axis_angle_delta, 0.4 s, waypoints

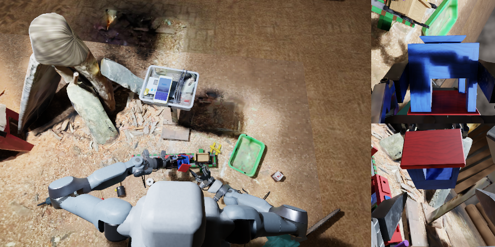R 303 -63 275, 63 77 -1, 46 -36 81, 82. L 330 -2 279, 22 -83 -52, 43 -40 81, 64. Camera 25 -30 1568, 40 1 -92, 3 -100 0

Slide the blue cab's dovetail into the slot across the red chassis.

right position: -0.1 0.0 -0.1; rotation: 0.51 -0.31 -0.80 0.2; gripper: 8.2
left position: 0.3 -0.4 0.8; rotation: -0.80 0.25 0.55 1.9; gripper: 2.3
